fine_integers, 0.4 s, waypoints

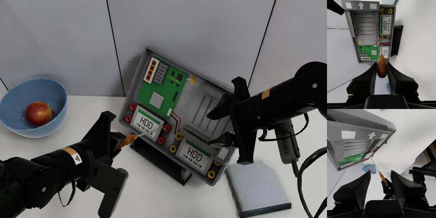R 357 -56 279, 16 58 -80, -98 -1 -21, 52. L 335 142 250, 68 -37 -63, -52 36 -78, 24. Camera 28 19 774, 61 5 -79, 6 -100 -2
35702,-5617,27909,-18590,17239,3923,5192,33475,14174,24996,-11976,21712,-9961,2369

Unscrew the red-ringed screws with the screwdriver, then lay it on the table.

35691,-5610,27890,-18612,17244,3954,5188,33910,13907,24038,-11870,21762,-9872,0
